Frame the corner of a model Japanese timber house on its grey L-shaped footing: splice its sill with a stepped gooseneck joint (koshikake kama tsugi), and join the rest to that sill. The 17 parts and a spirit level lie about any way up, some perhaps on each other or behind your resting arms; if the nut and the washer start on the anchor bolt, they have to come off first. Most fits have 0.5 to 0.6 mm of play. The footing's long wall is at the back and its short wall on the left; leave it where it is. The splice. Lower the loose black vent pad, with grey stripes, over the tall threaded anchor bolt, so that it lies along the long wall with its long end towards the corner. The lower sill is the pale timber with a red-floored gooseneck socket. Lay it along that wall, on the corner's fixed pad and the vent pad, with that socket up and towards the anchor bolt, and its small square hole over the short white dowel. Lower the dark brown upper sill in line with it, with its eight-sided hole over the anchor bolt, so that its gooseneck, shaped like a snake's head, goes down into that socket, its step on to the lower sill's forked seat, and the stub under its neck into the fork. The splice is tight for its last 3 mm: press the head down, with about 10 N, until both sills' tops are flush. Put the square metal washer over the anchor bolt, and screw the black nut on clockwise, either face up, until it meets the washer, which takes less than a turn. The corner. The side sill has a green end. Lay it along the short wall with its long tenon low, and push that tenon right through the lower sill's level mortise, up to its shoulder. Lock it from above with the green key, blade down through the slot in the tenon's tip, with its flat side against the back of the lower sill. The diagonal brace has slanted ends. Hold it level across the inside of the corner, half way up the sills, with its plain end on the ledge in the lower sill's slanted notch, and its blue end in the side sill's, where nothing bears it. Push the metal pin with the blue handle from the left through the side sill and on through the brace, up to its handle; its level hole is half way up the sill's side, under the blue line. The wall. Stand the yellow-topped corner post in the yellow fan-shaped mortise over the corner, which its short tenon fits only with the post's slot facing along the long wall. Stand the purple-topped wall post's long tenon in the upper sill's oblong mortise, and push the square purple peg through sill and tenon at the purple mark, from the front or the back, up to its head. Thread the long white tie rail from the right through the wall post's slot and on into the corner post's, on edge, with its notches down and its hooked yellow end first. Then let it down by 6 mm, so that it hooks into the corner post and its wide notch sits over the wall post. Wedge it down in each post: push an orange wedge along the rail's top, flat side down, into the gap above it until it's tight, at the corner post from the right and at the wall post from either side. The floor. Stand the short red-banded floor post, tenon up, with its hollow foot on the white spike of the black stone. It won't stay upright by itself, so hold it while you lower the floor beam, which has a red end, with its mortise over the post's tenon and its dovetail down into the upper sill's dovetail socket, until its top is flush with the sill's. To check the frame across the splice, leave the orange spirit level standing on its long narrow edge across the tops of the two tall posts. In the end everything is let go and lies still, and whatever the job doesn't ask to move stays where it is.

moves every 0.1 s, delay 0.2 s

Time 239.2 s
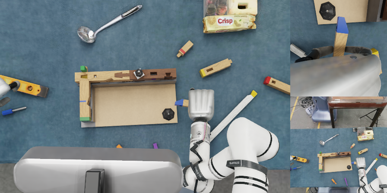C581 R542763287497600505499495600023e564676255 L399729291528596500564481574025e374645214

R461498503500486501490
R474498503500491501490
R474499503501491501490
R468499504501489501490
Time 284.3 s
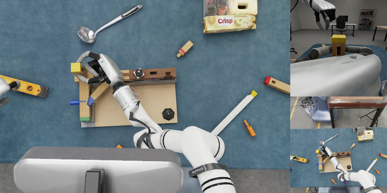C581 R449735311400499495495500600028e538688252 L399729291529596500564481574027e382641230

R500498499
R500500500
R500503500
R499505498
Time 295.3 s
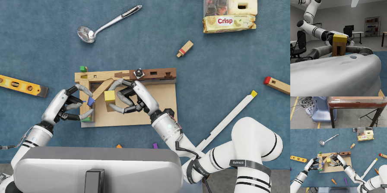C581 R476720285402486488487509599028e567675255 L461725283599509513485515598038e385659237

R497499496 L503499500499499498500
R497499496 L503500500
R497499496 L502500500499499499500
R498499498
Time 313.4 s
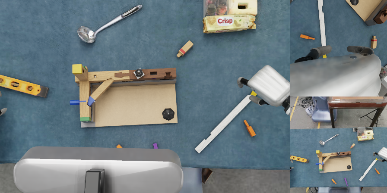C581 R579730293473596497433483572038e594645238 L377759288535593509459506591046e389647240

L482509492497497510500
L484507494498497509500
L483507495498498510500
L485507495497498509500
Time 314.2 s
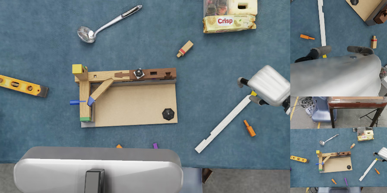C581 R579730293473596497433483572038e594645238 L364764283509600503452501588046e393655246

L494503498499500504500
L497502500
L497502499499500502500
L495502499499499503500
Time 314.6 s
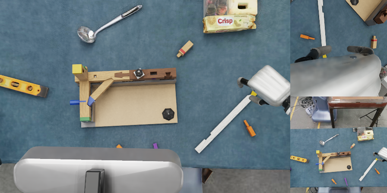C581 R579730293473596497433483572038e594645238 L361765282504600502451500587046e394657246

L496502499
L499502500499500502500
hold
hold
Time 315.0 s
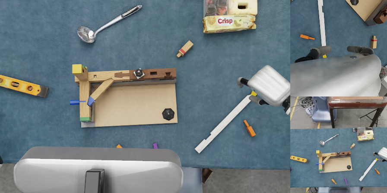C581 R579730293473596497433483572038e594645238 L359766281501600501450499587046e394658247

hold
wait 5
L500509500
L500516500501501500500
L500518498
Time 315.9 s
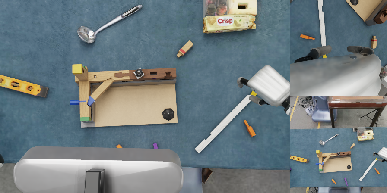C581 R579730293473596497433483572038e594645238 L359767282499600501451499587046e395660247

L500514499
L501511500
L501511499
L501510498
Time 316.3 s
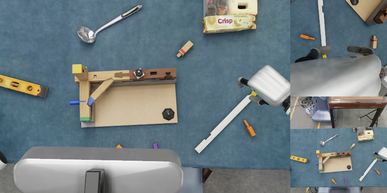C581 R579730293473596497433483572038e594645238 L359772282499600502452498588046e395665246

L501509498
L501508498
L500507498499500499485
L500505498499500499485
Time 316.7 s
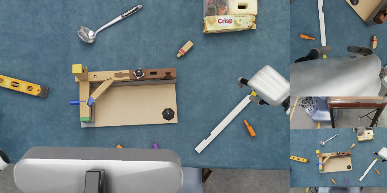C581 R579730293473596497433483572038e594645238 L360775282499600502452498588046e395668246

L500504499500500499485
L501503499500499500493
L501502498500499500471
L501501499500500499475
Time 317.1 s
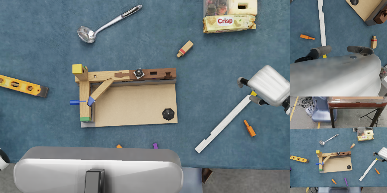C581 R579730293473596497433483572038e594645238 L359777282500600501452499588030e395669246

L501501500500500499478
L500501499500500500478
L500501499500500500478
hold
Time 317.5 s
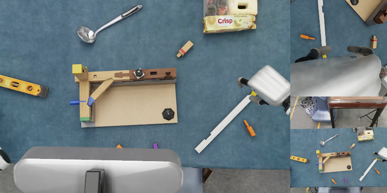C581 R579730293473596497433483572038e594645238 L360777282500600501452499588027e395669246

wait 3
L500493499
L500486499
L504473503501500499490
L509464506501501498490
L524462510503502493490
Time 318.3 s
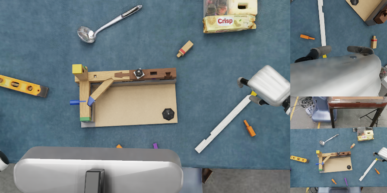C581 R579730293473596497433483572038e594645238 L360772280501600500451500587027e394663246

L537464512504503489490
L545466512504504487490
L546466513504504487490
L547466512504504487490
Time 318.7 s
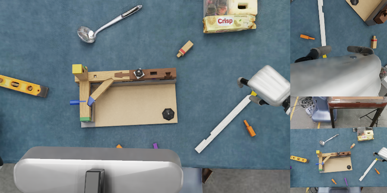C581 R579730293473596497433483572038e594645238 L373758284515599504454503589027e394648245

L547465512505504486490
L547466512505504486490
L547466512504504487490
L549466512504504487490
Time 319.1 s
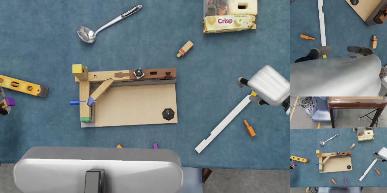C581 R579730293473596497433483572038e594645238 L389747288532594508458506591027e394636242

L548466512505504486490
L548466512505504486490
L547466511504504487490
L548466511504504487490
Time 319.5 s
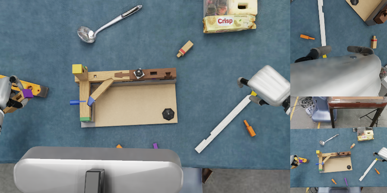C581 R579730293473596497433483572038e594645238 L411732293552584512465508593027e395625236

L547466511504504486490
L548466511505504486490
L548466511505504487490
L548467510504504486490
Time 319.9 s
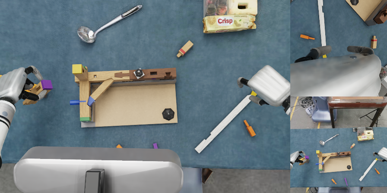C581 R579730293473596497433483572038e594645238 L427721297567573514470509595027e396619232

L547466510504504486490
L547466510504504487490
L548466510504504487490
L548467510504503486490
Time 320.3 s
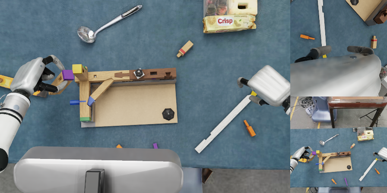C581 R579730293473596497433483572038e594645238 L446708301580558514477509597027e398616231

L548467511505503486490
L548467510505504486490
L548466511505504486490
L548467511504503487490e515503515
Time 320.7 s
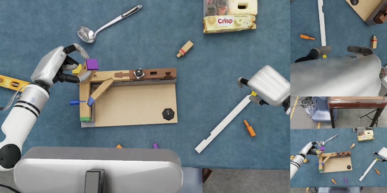C581 R579730293473596497433483572038e594645238 L466694305591540513483508598027e401616233

L548468510504503487490e517504517
L541489508504503488490
L534509507503503490490
L519513503501502495490
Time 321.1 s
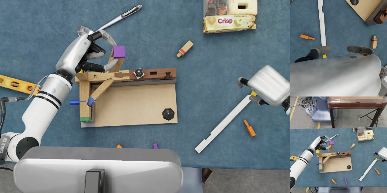C581 R579730293473596497433483572038e594645238 L486682310598520510489503599027e406621241

L512516503502501496490
L511525505502500496490
L514536502500501496490
L509522502
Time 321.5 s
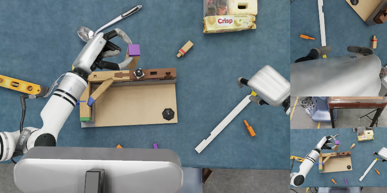C581 R579730293473596497433483572038e594645238 L493691312599513508491503600027e408632250

L508522502501500497490
L511526504503500496490
L514536502501501496490
L509522502
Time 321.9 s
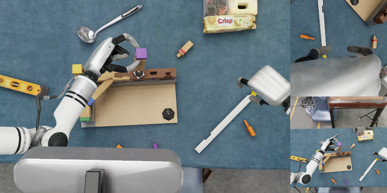C581 R579730293473596497433483572038e594645238 L497700313599509508492502600027e410644255

L508521502501500498490
L509522503502500497490
L510526500500501497490
L508519501
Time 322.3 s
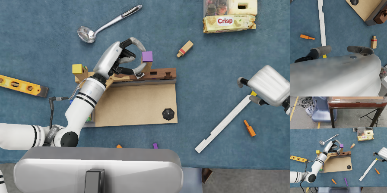C581 R579730293473596497433483572038e594645238 L501710314600505507493501600027e414658257

L506515501501501498490
L505512501
L504511501
L504508500
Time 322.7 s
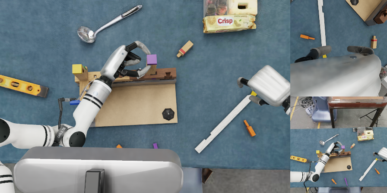C581 R579730293473596497433483572038e594645238 L504718314600501506494501600027e416667257

L503507500501500499490
L503506500
L503506500
L502504500500500499490
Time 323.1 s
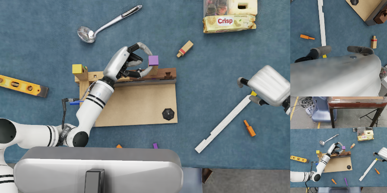C581 R579730293473596497433483572038e594645238 L505721315600501506494500600027e418671257

L502503500
L501502500
hold
hold
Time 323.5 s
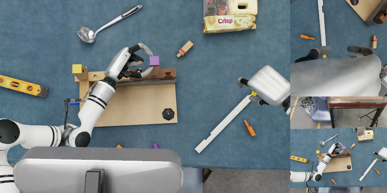C581 R579730293473596497433483572038e594645238 L506723315600500506494500600027e419673257

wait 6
L500501500502500499490
L500502499503499500490
L500503498503498500490
L500501498502498500490
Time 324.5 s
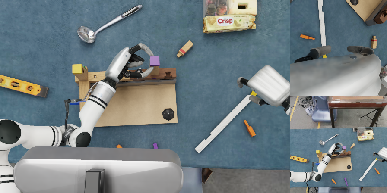C581 R579730293473596497433483572038e594645238 L506724315600499506494499600027e419674257

L500502499
L500502500
L500504500
L500505500
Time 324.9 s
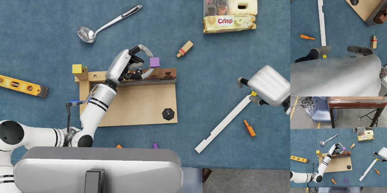C581 R579730293473596497433483572038e594645238 L506724314600500508492497600027e420676256

L500505500
L500506499
L500507500
L500508500
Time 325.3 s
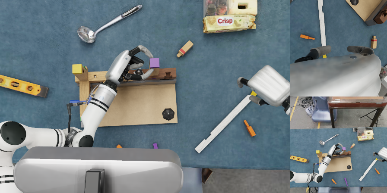C581 R579730293473596497433483572038e594645238 L506726314600500508492496600027e421678256

L500507500
L500506500
L500507500
L500507500
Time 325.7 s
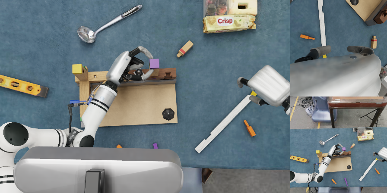C581 R579730293473596497433483572038e594645238 L506729314600500508492496600027e421680255

L500507500
L500507500
L500506499
L500505499
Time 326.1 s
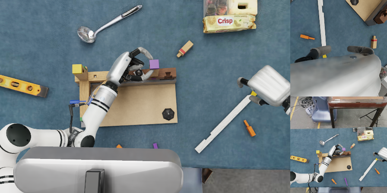C581 R579730293473596497433483572038e594645238 L506731314600500508492496600027e422681255

L500504500
L500503500
L500502500
hold
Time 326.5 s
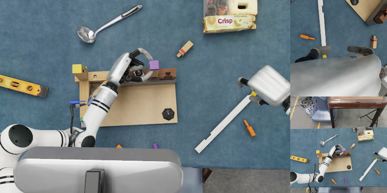C581 R579730293473596497433483572038e594645238 L506733314600500508492496600027e423683254

hold
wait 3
L500501499500500500514
L500501499500500500506
L500501500500500500505
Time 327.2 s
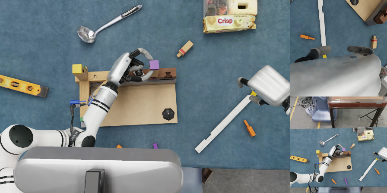C581 R579730293473596497433483572038e594645238 L506733314600499508492496600027e423683254

hold
hold
hold
L499501500500500500515
L498501500500500500515
